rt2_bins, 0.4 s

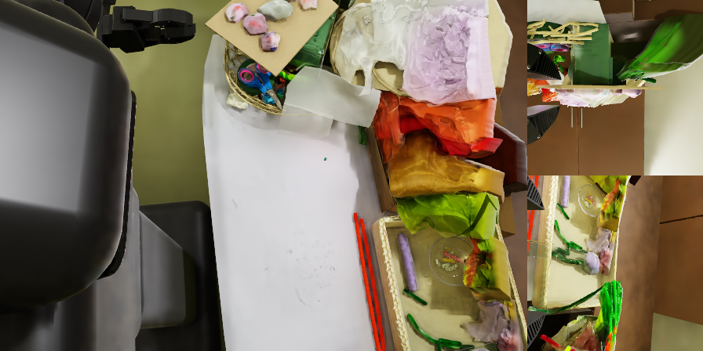R 362 -233 239, 78 11 -61, 13 -99 -1, 94. L 110 467 110, 100 -4 5, -5 0 100, 28. Camera 206 -96 922, 3 29 -96, 100 -9 0

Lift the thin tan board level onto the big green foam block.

0 128 128 128 128 128 128 0 110 128 145 128 128 127 178
